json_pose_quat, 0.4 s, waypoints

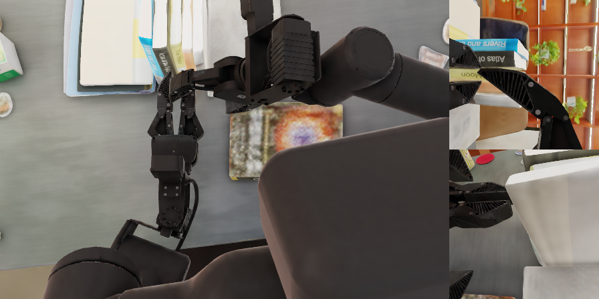R 303 118 151, 2 58 -81, -13 -81 -58, 108. L 350 149 161, 99 -12 -4, -12 -99 0, 19. Camera 97 94 893, 16 -2 -99, -12 -99 0
{"right": {"position": [0.303, 0.118, 0.151], "rotation": [0.304, -0.950, 0.067, 0.011], "gripper": 0.108}, "left": {"position": [0.350, 0.149, 0.161], "rotation": [0.042, 0.719, -0.042, 0.693], "gripper": 0.019}}

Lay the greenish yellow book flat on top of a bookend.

{"right": {"position": [0.332, 0.110, 0.179], "rotation": [0.306, -0.950, 0.066, 0.011]}, "left": {"position": [0.349, 0.149, 0.161], "rotation": [0.043, 0.721, -0.041, 0.690], "gripper": 0.042}}
